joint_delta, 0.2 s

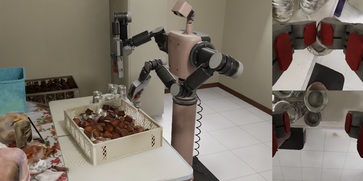R joints -26 72 -118 111 80 -146 -109, 332 -416 217, -2 1 -100, 1 -100 -1, 106. L joints -117 -124 162 -75 -24 72 -20, 282 -224 90, -1 -67 -74, -90 -32 30, 10. Camera 955 1675 886, -32 -88 -34, -94 34 0

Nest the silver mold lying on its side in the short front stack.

L501500498502499499504499
